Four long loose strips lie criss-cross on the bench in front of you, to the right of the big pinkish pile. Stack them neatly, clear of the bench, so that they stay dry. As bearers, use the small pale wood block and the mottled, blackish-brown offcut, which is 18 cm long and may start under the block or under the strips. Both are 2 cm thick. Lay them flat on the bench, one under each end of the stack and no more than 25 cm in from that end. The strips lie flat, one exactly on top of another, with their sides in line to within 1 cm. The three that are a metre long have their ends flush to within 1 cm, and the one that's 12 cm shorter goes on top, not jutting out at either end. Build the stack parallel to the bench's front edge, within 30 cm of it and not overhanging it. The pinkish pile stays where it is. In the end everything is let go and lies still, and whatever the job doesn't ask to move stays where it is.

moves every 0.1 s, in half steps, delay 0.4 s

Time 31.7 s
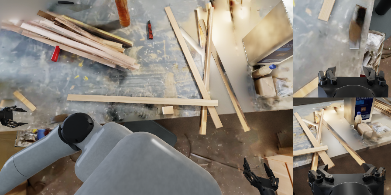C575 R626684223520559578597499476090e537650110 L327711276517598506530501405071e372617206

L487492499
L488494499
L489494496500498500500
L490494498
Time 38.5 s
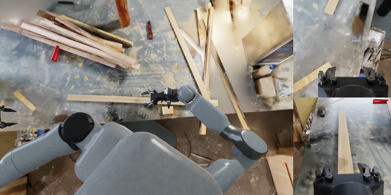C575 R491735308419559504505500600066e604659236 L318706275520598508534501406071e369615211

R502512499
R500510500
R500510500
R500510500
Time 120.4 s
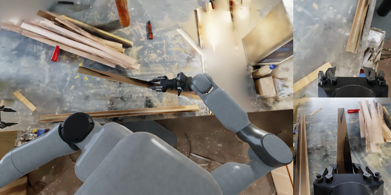C575 R503708325422559519523500597040e610641234 L318706275520598508534501406072e369615211

R467496486503494501490
R467496486503494501490
R469498485501494502490
R470496487
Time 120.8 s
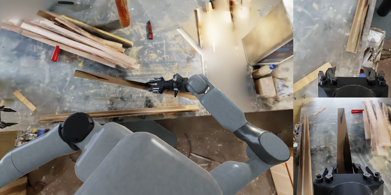C575 R498709322421559516520501598040e609642236 L318706275520598508534501406072e369615211

R470496487503496501490
R471496485503494501490
R470498483501494502490
R471500485501494502490
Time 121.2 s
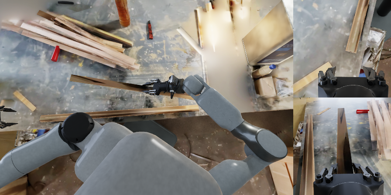C575 R493710319420559513517501599040e608642238 L318706275520598508534501406072e369615211

R469500485503494501490
R469498485503494501490
R468496484501494502490
R474498486
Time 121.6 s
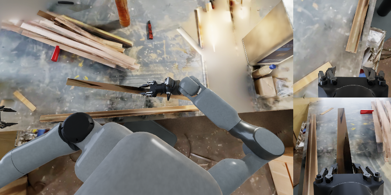C575 R489711316420559511514501599040e607643239 L318706275520598508534501406072e369615211

R474500486503496501490
R472500482503494501490
R471500480501494502490
R471500480
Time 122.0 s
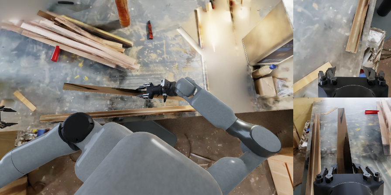C575 R484712313420559508511501599040e605644241 L318706275520598508534501406072e369615211

R472500482503496501490
R471500480503494501490
R471500480501494502490
R475500483
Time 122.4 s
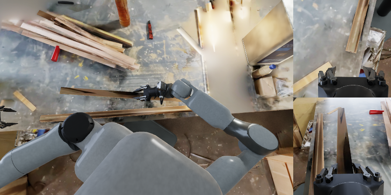C575 R480714310420559506508501600040e604645243 L318706275520598508534501406072e369615211

R475500483501496502490
R474502481503494501490
R473502479503494501490
R473502479
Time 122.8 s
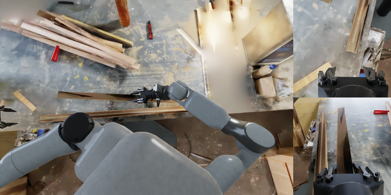C575 R475716306420559504505501600040e603647244 L318706275520598508534501406072e369615211

R473502479501496502490
R474504477501494502490
R475502478501494502490
R477500482
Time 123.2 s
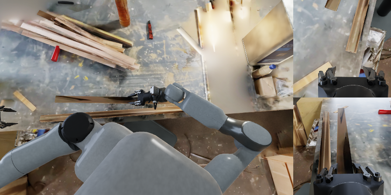C575 R471718303420559502503500600040e602648246 L318706275520598508534501406072e369615211

R477500482
R477504478502496504490
R476506476502494504490
R476506476
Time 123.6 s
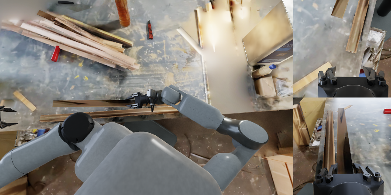C575 R468720299420559500500501600040e600650247 L318706275520598508534501406072e369615211

R477504478
R479502477501496502490
R480502480
R483498488
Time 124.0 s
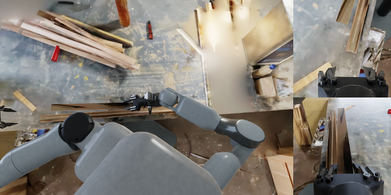C575 R464723295419559498498501600040e599652247 L318706275520598508534501406072e369615211

R485500487
R487502486503496501490
R487502486
R485500487
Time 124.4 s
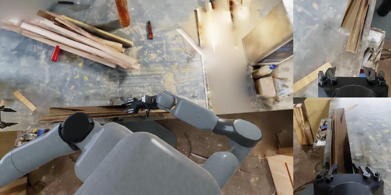C575 R461725292419559497497501600040e598653248 L318706275520598508534501406072e369615211

R486498489
R488498488
R489498490
R490498492
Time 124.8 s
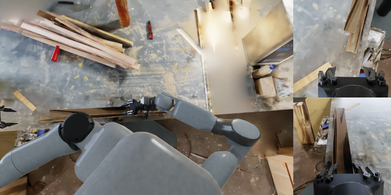C575 R460727290420560497496500600040e598654248 L318706275520598508534501406072e369615211

R490496492
R487496491502496504490
R490494492
R491496495e498514496
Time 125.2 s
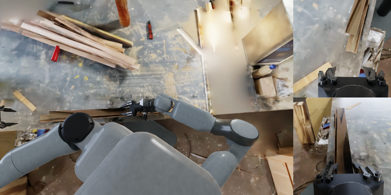C575 R459728288420560496496500600040e597656248 L318706275520598508534501406072e369615211

R493500499e498514495
R492498497
R495498498
R495500498
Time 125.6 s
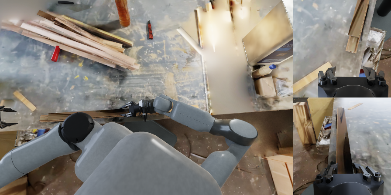C575 R458729287420559495494500600040e597657248 L318706275520598508534501406072e369615211

R494502496
R496498500
R496494502
R496494502
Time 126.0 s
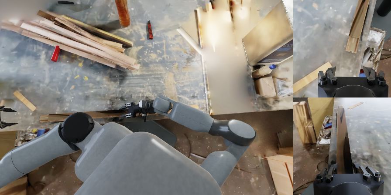C575 R458731286420559495494500600040e597659248 L318706275520598508534501406072e369615211

R496494502
R496492502
R496492502
R496494502
R496494502
R498494501
R499494503
R500496504
R500496504
R499496503
R497494499
R497494499
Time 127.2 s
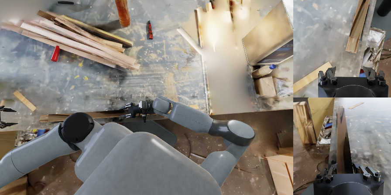C575 R457732286419559495494500600040e596659248 L318706275520598508534501406072e369615211

R497496499
R497496499
R497496499
R497496499
R497496499500500500525
R498496501500500500525
R500496500500500500521
R504508500499502498507
R506508499
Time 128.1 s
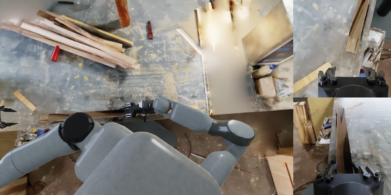C575 R457732286419559496494500600041e596659248 L318706275520598508534501406072e369615211

R507510501
R507510501
R506490499
R506470499
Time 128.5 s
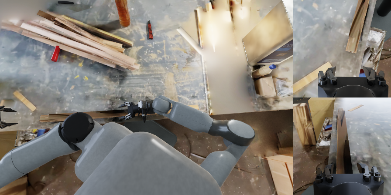C575 R456730286418558496494499600063e596659248 L318706275520598508534501406072e369615211

R516442502
R529428502
R556424508
R577430511
R589434517
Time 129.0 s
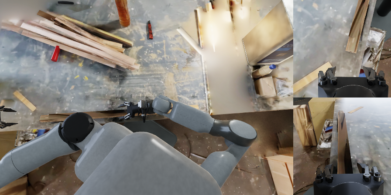C575 R456724285418557495494500600063e598657247 L318706275520598508534501406072e369615211

R588432515
R582436516
R575444515
R559460513
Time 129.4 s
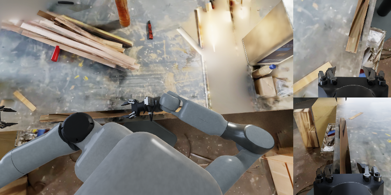C575 R466708285418557494493500600063e604647242 L318706275520598508534501406072e369615211

R544472511
R525488506
R514500507
R508506503
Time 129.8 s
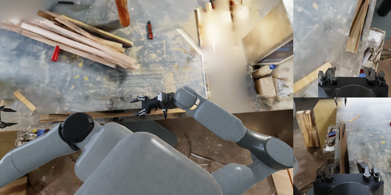C575 R479695286418557495493499600063e611638232 L318706275520598508534501406072e369615211

R508508503
R508508503
R508508503
R508508503
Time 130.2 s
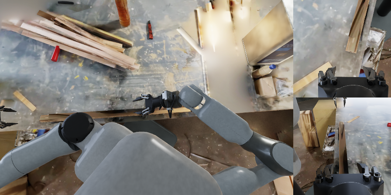C575 R483692287418558496494499600063e612636229 L318706275520598508534501406072e369615211

R508508503
R505506502
R503504501
hold
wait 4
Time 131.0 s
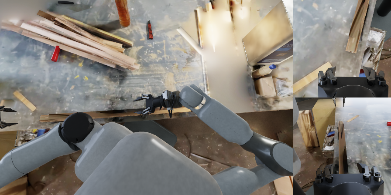C575 R483692288419558496494499600063e612636229 L318706275520598508534501406072e369615211

hold
hold
hold
hold
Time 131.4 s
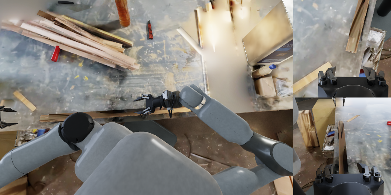C575 R483693288419558496495500600063e612636229 L318706275520598508534501406072e369615211

hold
hold
hold
hold
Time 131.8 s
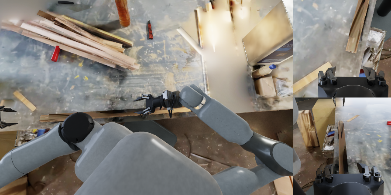C575 R483693288419558496495500600063e612636229 L318706275520598508534501406072e369615211

done
